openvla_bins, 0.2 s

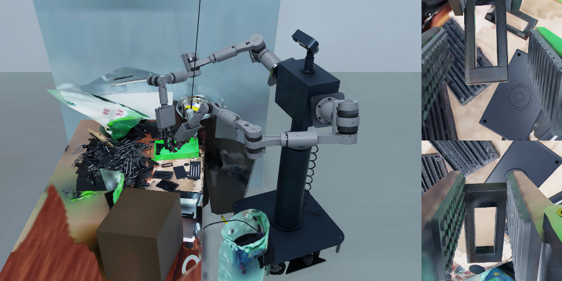R -211 26 1962, 7 95 29, 66 -27 70, 21. L -179 38 1936, -46 55 69, 70 -25 67, 41. Camera 1274, 0 -83 -56

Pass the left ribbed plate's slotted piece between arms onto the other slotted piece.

128 128 128 128 128 128 47 133 122 121 128 128 128 193
